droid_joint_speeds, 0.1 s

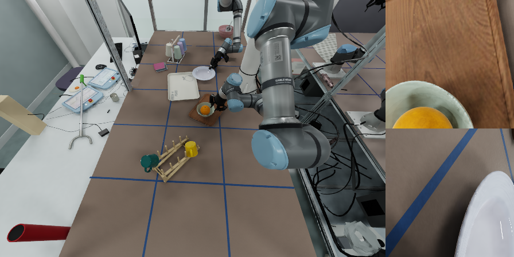R joints -3 -96 88 12 53 -65, 254 -290 33, 54 64 -54, 36 41 84, 25. L joints -13 -76 -128 -126 -86 48, 258 313 125, 25 -22 -94, -72 61 -33, 33. Camera 377 1048 914, 2 -57 -82, -100 -3 -1

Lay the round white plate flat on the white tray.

[-0.02, 0.00, 0.00, 0.00, -0.03, 0.01, 1.00, 0.00, 0.00, 0.00, 0.00, 0.00, 0.00, 0.63]
